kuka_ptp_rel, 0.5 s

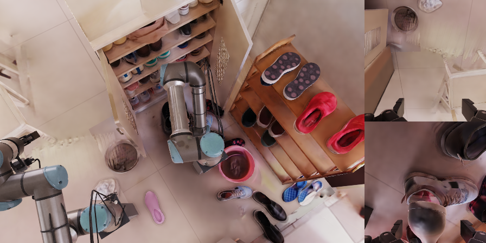R joints 66 2 130 -219 -117 117, 228 -396 188, -24 -40 -89, 65 -74 16, 87. L joints 71 -125 111 -103 -82 -15, 379 356 986, 47 -1 -88, 2 100 0, 87. Camera -148 -45 1979, 25 -16 -95, -53 -85 0

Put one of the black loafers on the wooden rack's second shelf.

R: PTP_REL {A1 -1.50, A2 2.31, A3 -0.25, A4 -3.80, A5 0.39, A6 -1.16}
R: GRIP(87.2)
